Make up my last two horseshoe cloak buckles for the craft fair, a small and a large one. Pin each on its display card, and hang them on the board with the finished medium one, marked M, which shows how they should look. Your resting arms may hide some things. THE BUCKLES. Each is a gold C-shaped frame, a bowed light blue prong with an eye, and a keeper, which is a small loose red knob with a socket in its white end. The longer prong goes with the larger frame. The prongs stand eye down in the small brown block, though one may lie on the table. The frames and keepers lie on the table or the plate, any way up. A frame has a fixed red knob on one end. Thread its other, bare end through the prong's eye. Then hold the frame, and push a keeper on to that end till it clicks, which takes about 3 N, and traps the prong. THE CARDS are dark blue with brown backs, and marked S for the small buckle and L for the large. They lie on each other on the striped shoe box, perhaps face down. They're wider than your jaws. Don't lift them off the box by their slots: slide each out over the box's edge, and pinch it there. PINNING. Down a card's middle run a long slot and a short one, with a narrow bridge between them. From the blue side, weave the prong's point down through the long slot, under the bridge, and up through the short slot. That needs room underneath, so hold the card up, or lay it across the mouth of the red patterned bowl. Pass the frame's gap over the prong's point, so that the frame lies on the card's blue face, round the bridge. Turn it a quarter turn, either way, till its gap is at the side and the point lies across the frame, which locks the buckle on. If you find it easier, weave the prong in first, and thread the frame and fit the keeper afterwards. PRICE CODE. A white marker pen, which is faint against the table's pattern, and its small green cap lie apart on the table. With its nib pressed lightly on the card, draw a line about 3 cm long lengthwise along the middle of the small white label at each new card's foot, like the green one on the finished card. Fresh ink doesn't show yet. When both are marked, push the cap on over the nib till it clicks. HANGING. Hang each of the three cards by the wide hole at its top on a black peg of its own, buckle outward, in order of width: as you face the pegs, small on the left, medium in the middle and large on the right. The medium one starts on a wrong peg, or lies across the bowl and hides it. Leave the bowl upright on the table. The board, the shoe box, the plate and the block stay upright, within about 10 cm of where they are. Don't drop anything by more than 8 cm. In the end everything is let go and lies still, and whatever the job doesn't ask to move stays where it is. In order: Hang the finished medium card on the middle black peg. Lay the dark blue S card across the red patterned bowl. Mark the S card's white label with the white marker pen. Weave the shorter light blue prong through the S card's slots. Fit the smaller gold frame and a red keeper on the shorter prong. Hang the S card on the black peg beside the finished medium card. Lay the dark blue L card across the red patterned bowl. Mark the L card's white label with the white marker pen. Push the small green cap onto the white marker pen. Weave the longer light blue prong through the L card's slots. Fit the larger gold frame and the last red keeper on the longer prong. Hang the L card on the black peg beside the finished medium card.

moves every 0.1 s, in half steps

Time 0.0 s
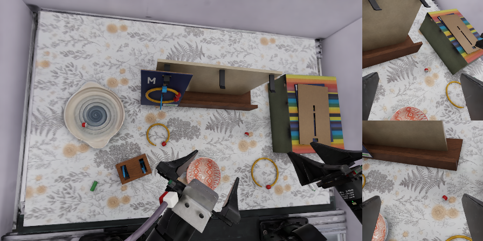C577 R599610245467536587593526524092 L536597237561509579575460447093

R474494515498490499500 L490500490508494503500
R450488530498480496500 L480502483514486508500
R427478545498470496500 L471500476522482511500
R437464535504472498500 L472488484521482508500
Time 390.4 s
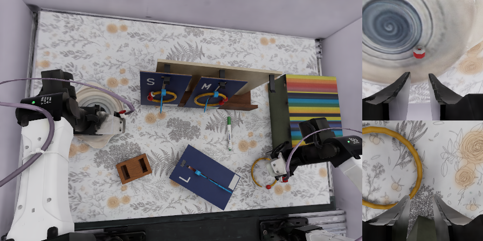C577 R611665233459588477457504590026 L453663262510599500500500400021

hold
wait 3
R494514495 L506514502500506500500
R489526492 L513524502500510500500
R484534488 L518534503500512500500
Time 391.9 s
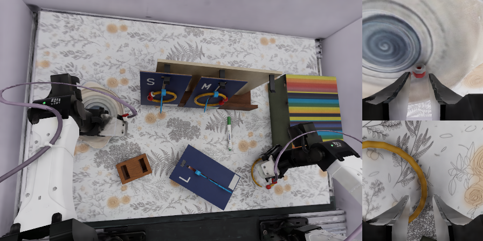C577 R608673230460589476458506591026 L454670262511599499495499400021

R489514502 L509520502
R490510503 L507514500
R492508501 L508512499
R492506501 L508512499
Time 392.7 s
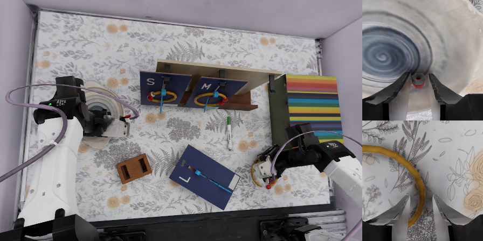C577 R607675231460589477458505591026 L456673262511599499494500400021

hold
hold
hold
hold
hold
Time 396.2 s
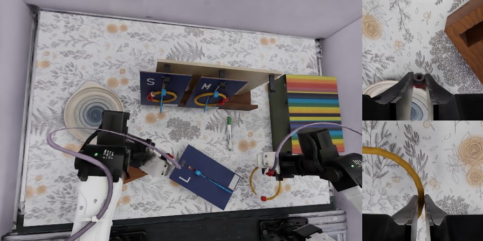C577 R601657227458590490505513599007 L495657247540591507469521407014

R482454521515546494494 L595476486523516469490
R482454521515546494494 L594474487521516468490
R482452521516546495494 L596472489522516467490
R481452523518548496494 L595470486522516467490
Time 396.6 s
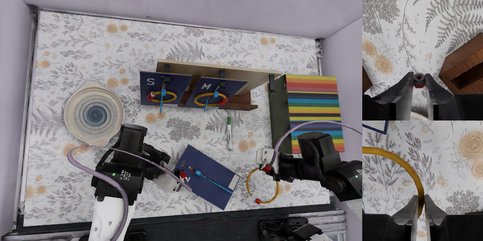C577 R598654226460592496524514596007 L508656241552585508463531412014

R481452523518546496494 L594472485521516468490
R478452523518548499494 L593466482519518467490
R476454522518548499494 L595464483521518465490
R476454522520548500494 L588464483518518466490
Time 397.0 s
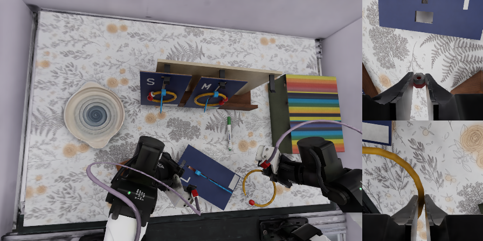C577 R595651224463593503541513590007 L521654235562578507458541419014

R473454520520550500494 L588464478519520464490
R471454519520552503494 L591460478520522463490
R475458521520548503494 L580464482518518466490
R470460520520552503494 L567482490513512472490
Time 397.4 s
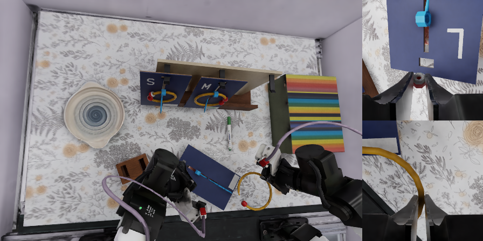C577 R592648222466594510557512581007 L532652229572569503455550426014

R465462517520558503494 L553498499511506478490
R458466513521564505494 L538502506509502484490
R454466511522568507494 L526494512508500486490
R455474514524572508494 L519484519508498489490
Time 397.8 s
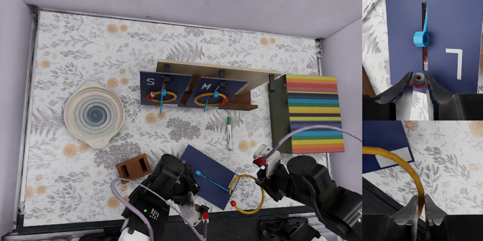C577 R586646219472594518574510566007 L536654227575566503456553428014

R455484514521572508494 L516482519507498490490
R456494515521572508494 L512486514504498491490
R461502516521568508494 L510488513504500491490
R469506519521558508494 L510490510505500494490
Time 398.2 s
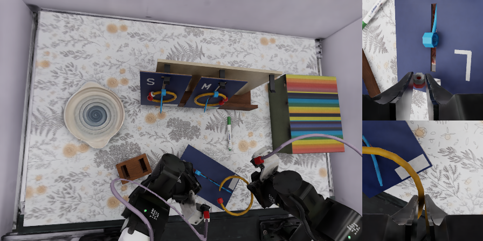C577 R580646216477594525588509547007 L537653228576565505457555428014

R473510523522550507494 L505494506
R477508528521542505494 L503498502
R479508529521538505494
R479508529521532505494
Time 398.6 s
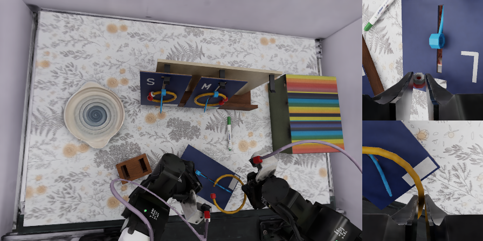C577 R577649215483594531595507531007 L538652229578563506459558429014

R480508527521530505494
R481506526521528505494
R483504527521526505494
R487500528520520507494
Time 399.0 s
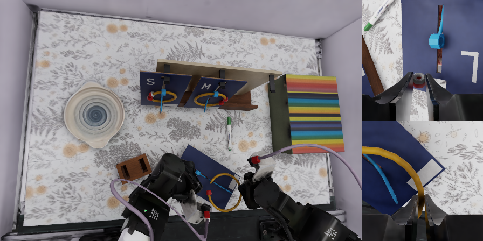C577 R575651214486593534597506523007 L538652229578563506459558429014

R490498527518516506494
R491496528518512506494
R491494528518510506494
R493494527519510504494
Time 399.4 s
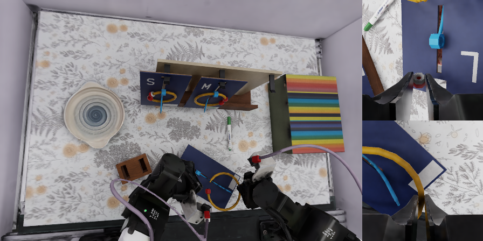C577 R575651215486593535598507520007 L538652229578563506459558429014

R493494527518508503494
R495494524515508504494
R493490520512504504494
R495492514509504504494
